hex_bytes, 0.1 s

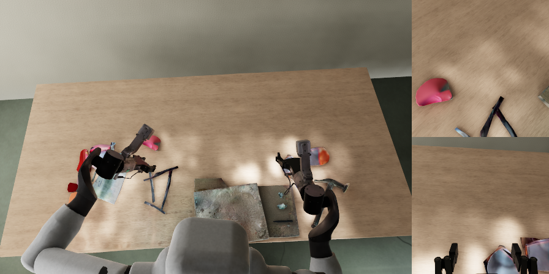R 303 1109 464, -8 55 83, 99 -2 10, 71. L -247 1150 449, 30 88 36, 80 -2 -60, 49. Camera 1304, -1 90 44, 100 1 0

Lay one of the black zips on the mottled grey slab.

7F48577FC7F57FC7F70007B97F28017CB7578966C1
